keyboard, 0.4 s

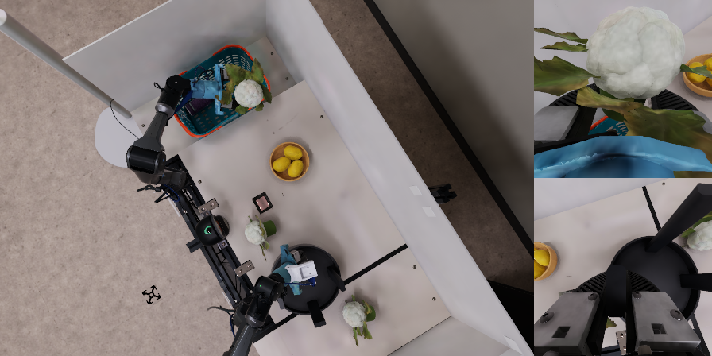R 128 1275 -151, 51 83 25, 29 11 -95, 16. L -73 1220 428, 89 43 11, -2 30 -95, 58. Camera 1597, 0 99 10, 100 0 0

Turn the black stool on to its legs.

R> d5 r49 w1 i15 e4 l1 x16 L> x41
